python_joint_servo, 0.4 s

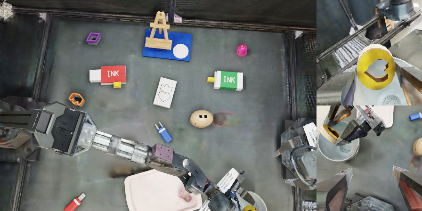R joints 26 -56 44 -2 67 2, -78 -286 262, -22 53 -82, 92 40 1, 56. L joints -9 45 -21 71 -20 -48, -198 -235 154, -49 -83 -27, -79 55 -26, 52. Camera -149 16 1015, 25 1 -97, 7 -100 1
right.servo_j([0.445, -0.981, 0.764, -0.030, 1.162, 0.028])
right.gripper.move(0.056)
left.servo_j([-0.163, 0.785, -0.370, 1.236, -0.356, -0.842])
left.gripper.move(0.052)

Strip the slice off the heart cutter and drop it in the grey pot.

right.servo_j([0.443, -0.981, 0.765, -0.030, 1.162, 0.028])
right.gripper.move(0.057)
left.servo_j([-0.163, 0.785, -0.371, 1.241, -0.356, -0.846])
left.gripper.move(0.065)
